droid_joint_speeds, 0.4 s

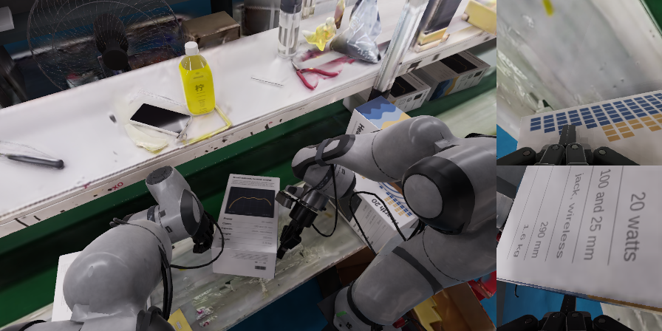R joints 16 -9 -23 -162 47 109 -94, 233 -149 146, -34 78 -53, 63 -24 -74, 0. L joints -35 -1 4 -140 -22 132 -67, 361 24 148, -21 -20 -96, 77 -64 -3, 1. Camera -44 119 1067, 54 -30 -79, -49 -87 0

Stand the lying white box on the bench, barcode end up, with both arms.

[-0.06, -0.25, 0.00, 0.06, -0.07, -0.22, 0.26, 1.00, 0.03, -0.35, 0.02, -0.08, -0.05, -0.11, -0.07, 0.99]
